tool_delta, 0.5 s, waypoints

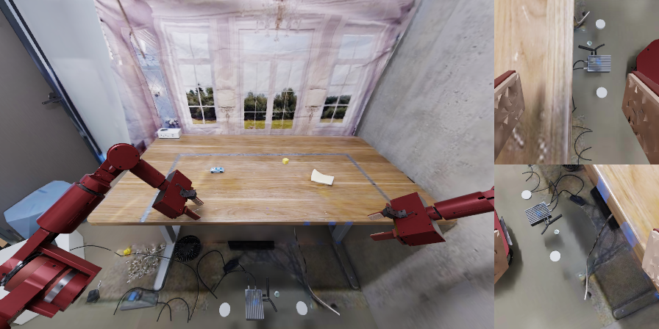R 432 483 318, -52 82 25, 43 0 90, 74. L -164 492 381, 58 81 1, 3 0 -100, 53. Base. Camera 569, 2 60 80, 100 -3 0

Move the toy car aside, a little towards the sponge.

L500500501501500499499 B524505497
